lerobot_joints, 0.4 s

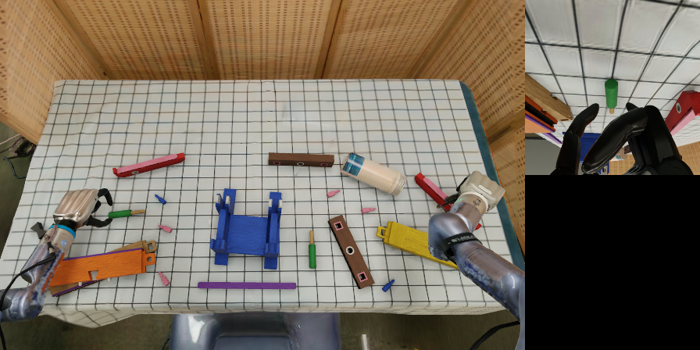R joints 43 -82 18 -57 18 52 -55, 468 -531 67, 34 27 -90, 63 -77 1, 34, tips -23 98 112, -40 126 136, -40 85 90, -52 87 72, -66 87 59. L joints -32 -81 -3 -67 61 45 0, 421 393 39, 8 -57 -82, 99 13 1, 36, tips 17 94 114, 40 124 137, 33 85 81, 45 87 64, 61 89 53. Camera 204 -32 850, 37 1 -93, 1 -100 -1
{"right_j1.pos": 43.5, "right_j2.pos": -82.1, "right_j3.pos": 18.0, "right_j4.pos": -57.3, "right_j5.pos": 18.0, "right_j6.pos": 52.0, "right_j7.pos": -55.2, "right_grip.pos": 32, "right_thumb_x.pos": -22.8, "right_thumb_y.pos": 97.7, "right_thumb_z.pos": 112.0, "right_index_x.pos": -40.4, "right_index_y.pos": 126.3, "right_index_z.pos": 135.6, "right_middle_x.pos": -40.3, "right_middle_y.pos": 85.2, "right_middle_z.pos": 89.6, "right_ring_x.pos": -51.6, "right_ring_y.pos": 86.5, "right_ring_z.pos": 72.3, "right_little_x.pos": -66.0, "right_little_y.pos": 87.0, "right_little_z.pos": 59.2, "left_j1.pos": -31.8, "left_j2.pos": -81.2, "left_j3.pos": -2.8, "left_j4.pos": -67.1, "left_j5.pos": 60.9, "left_j6.pos": 44.7, "left_j7.pos": -0.5, "left_grip.pos": 35, "left_thumb_x.pos": 16.8, "left_thumb_y.pos": 94.0, "left_thumb_z.pos": 113.6, "left_index_x.pos": 39.5, "left_index_y.pos": 124.1, "left_index_z.pos": 137.2, "left_middle_x.pos": 33.1, "left_middle_y.pos": 85.0, "left_middle_z.pos": 81.5, "left_ring_x.pos": 44.5, "left_ring_y.pos": 86.8, "left_ring_z.pos": 64.0, "left_little_x.pos": 60.6, "left_little_y.pos": 88.6, "left_little_z.pos": 53.3}

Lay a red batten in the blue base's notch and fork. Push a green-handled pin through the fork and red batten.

{"right_j1.pos": 43.0, "right_j2.pos": -85.1, "right_j3.pos": 17.7, "right_j4.pos": -53.7, "right_j5.pos": 16.5, "right_j6.pos": 50.7, "right_j7.pos": -54.4, "right_grip.pos": 30, "right_thumb_x.pos": -23.0, "right_thumb_y.pos": 97.4, "right_thumb_z.pos": 112.5, "right_index_x.pos": -40.4, "right_index_y.pos": 127.0, "right_index_z.pos": 135.8, "right_middle_x.pos": -40.3, "right_middle_y.pos": 85.2, "right_middle_z.pos": 89.6, "right_ring_x.pos": -51.6, "right_ring_y.pos": 86.5, "right_ring_z.pos": 72.3, "right_little_x.pos": -66.0, "right_little_y.pos": 87.0, "right_little_z.pos": 59.2, "left_j1.pos": -31.0, "left_j2.pos": -85.8, "left_j3.pos": -1.9, "left_j4.pos": -60.5, "left_j5.pos": 63.8, "left_j6.pos": 44.8, "left_j7.pos": -3.9, "left_grip.pos": 32, "left_thumb_x.pos": 16.8, "left_thumb_y.pos": 93.9, "left_thumb_z.pos": 113.8, "left_index_x.pos": 39.5, "left_index_y.pos": 124.3, "left_index_z.pos": 137.2, "left_middle_x.pos": 33.1, "left_middle_y.pos": 85.0, "left_middle_z.pos": 81.5, "left_ring_x.pos": 44.5, "left_ring_y.pos": 86.8, "left_ring_z.pos": 64.0, "left_little_x.pos": 60.6, "left_little_y.pos": 88.6, "left_little_z.pos": 53.3}
